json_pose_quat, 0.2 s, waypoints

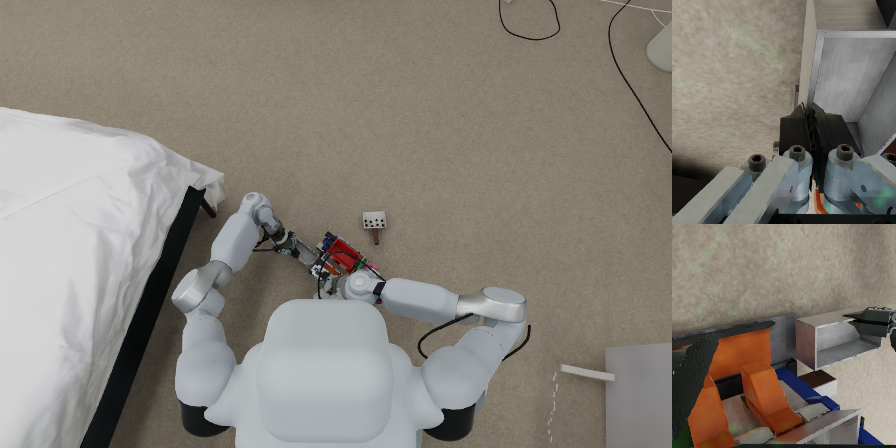R 322 46 156, 25 44 -86, 59 64 50, 100. L 430 131 60, -30 -38 -87, 78 -62 0, 3. Camera 43 -14 1495, 34 0 -94, 1 -100 0
{"right": {"position": [0.322, 0.046, 0.156], "rotation": [0.040, 0.336, 0.904, 0.260], "gripper": 0.100}, "left": {"position": [0.430, 0.131, 0.060], "rotation": [0.111, 0.872, 0.419, -0.227], "gripper": 0.003}}

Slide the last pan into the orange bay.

{"right": {"position": [0.322, 0.045, 0.155], "rotation": [0.040, 0.336, 0.905, 0.260], "gripper": 0.101}, "left": {"position": [0.428, 0.127, 0.051], "rotation": [0.111, 0.872, 0.419, -0.229], "gripper": 0.000}}
